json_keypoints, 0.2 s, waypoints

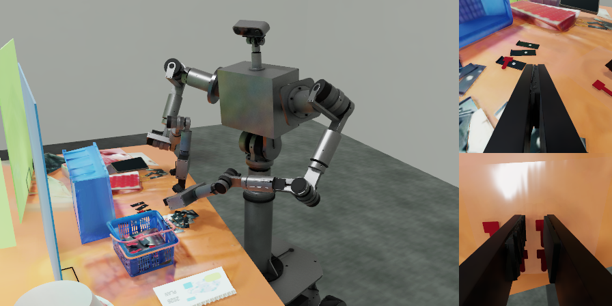R 332 -175 29, 8 -9 -99, -74 -67 0, 18. L 470 -95 51, 11 -89 -45, -99 -14 3, 0. Base. Camera 1479 1183 840, -68 -64 -34, -68 73 0
{"right": {"points": [322.0, -164.1, 148.4, 346.3, -161.9, 29.3, 318.0, -187.4, 29.2]}, "left": {"points": [456.6, 11.5, 104.6, 459.8, -96.4, 51.3, 479.6, -93.7, 50.7]}, "base": [0.0, 0.0, 0.000]}

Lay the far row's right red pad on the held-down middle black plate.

{"right": {"points": [313.3, -163.7, 147.2, 337.0, -161.0, 28.2, 310.4, -186.7, 28.1]}, "left": {"points": [456.6, 11.7, 104.3, 459.7, -96.2, 50.9, 479.5, -93.5, 50.3]}}
